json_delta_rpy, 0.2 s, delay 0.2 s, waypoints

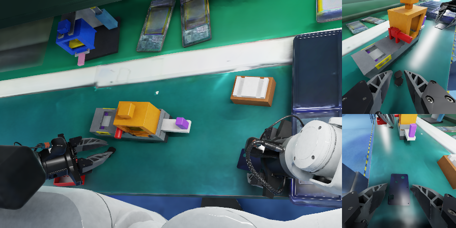R 229 -94 10, 13 70 -71, 99 -17 1, 59. L 236 297 24, 48 -57 -67, -77 -64 -1, 28. Camera 19 -339 817, 32 48 -82, 17 -88 -45

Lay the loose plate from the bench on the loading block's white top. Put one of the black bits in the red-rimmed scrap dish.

{"right": {"position": {"x": -1.0, "y": 0.6, "z": -2.0}, "rotation": {"roll": 0.0, "pitch": 0.5, "yaw": 0.2}, "grip": 0.76}, "left": {"position": {"x": -0.7, "y": 0.6, "z": -13.5}, "rotation": {"roll": 0.1, "pitch": 0.3, "yaw": 0.0}, "grip": 0.36}}
